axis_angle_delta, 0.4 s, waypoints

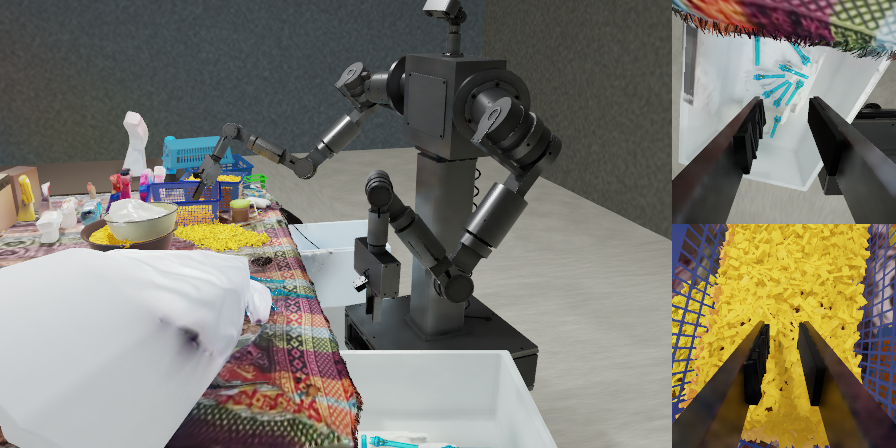R 694 -620 111, 52 0 -86, -1 -100 -1, 20. L 422 526 128, 2 -2 -100, 1 -100 2, 32. Camera 935 1679 815, -32 -88 -34, -94 34 0

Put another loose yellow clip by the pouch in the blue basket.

right position: -11.4 3.6 9.6; rotation: 0.60 0.27 0.75 3.4; gripper: 2.0
left position: 0.0 0.0 0.0; gripper: 3.1
